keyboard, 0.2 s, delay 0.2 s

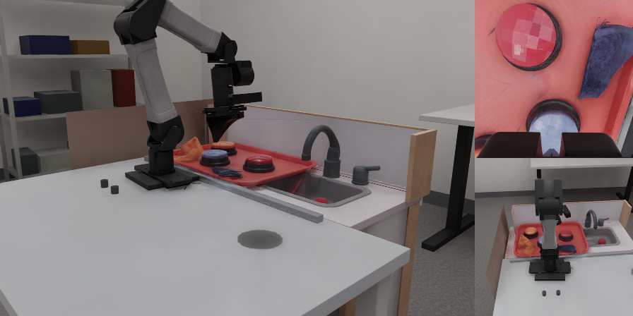R -62 242 1196, 8 99 -8, -65 -1 -76, 0. Camera 383, 0 24 97, 100 0 0

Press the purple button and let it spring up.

> f15 s1
